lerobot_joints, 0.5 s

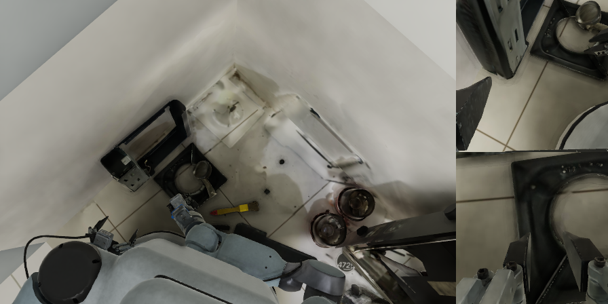R joints -46 75 -65 93 45 -34 37, 163 188 87, 28 48 -83, 87 -49 1, 30. L joints 163 -71 -39 -125 -19 -19 -4, 34 297 266, 70 0 -71, 0 -100 0, 101. Camera 202 10 1358, 15 6 -99, 37 -93 0
{"right_j1.pos": -46.0, "right_j2.pos": 74.6, "right_j3.pos": -65.3, "right_j4.pos": 93.1, "right_j5.pos": 45.1, "right_j6.pos": -33.6, "right_j7.pos": 36.6, "right_grip.pos": 29, "left_j1.pos": 162.5, "left_j2.pos": -71.2, "left_j3.pos": -39.0, "left_j4.pos": -125.4, "left_j5.pos": -19.0, "left_j6.pos": -19.2, "left_j7.pos": -4.3, "left_grip.pos": 100}

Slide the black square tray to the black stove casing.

{"right_j1.pos": -44.5, "right_j2.pos": 71.9, "right_j3.pos": -66.0, "right_j4.pos": 96.9, "right_j5.pos": 46.6, "right_j6.pos": -31.2, "right_j7.pos": 38.1, "right_grip.pos": 30, "left_j1.pos": 162.5, "left_j2.pos": -71.2, "left_j3.pos": -39.0, "left_j4.pos": -125.4, "left_j5.pos": -19.0, "left_j6.pos": -19.2, "left_j7.pos": -4.3, "left_grip.pos": 100}
